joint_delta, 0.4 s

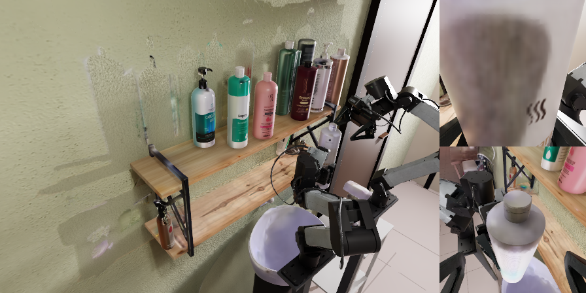R joints 16 47 73 -66 -47 -33, 138 -63 806, 30 85 -43, 95 -32 3, 98. L joints -30 46 14 31 50 0, 157 -12 677, 16 -99 -1, -99 -16 2, 68. Camera -312 861 1325, 66 -52 -54, -62 -79 1

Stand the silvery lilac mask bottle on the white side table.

R666502411655643640501 L505501501501500500460
